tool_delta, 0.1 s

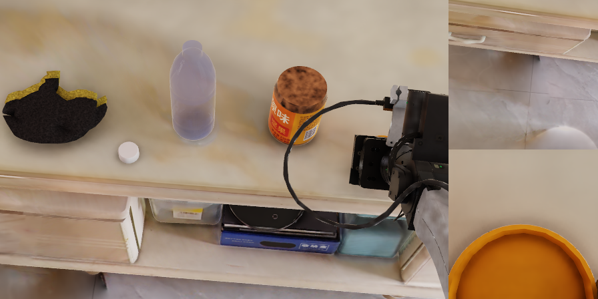R 258 730 428, 6 78 62, 100 -1 -10, 73. L -287 553 261, -1 89 46, 100 -1 4, 98. Camera 751, 3 86 51, 100 -4 0

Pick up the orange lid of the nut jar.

R501500497500500500494 L500500500
